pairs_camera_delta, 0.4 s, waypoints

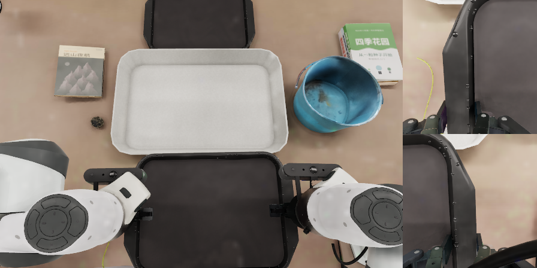R 221 193 652, -1 26 97, 100 -1 1, 38. L -174 204 649, 2 27 96, 100 -4 -1, 38. Camera 860, 0 -28 -96

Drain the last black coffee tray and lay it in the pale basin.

R: position x=+11 y=-64 z=+6 rotation rx=-1.2 ry=-0.9 rz=-5.0 grip=-38 | L: position x=+13 y=-29 z=-2 rotation rx=-0.8 ry=-2.6 rz=-3.6 grip=-38
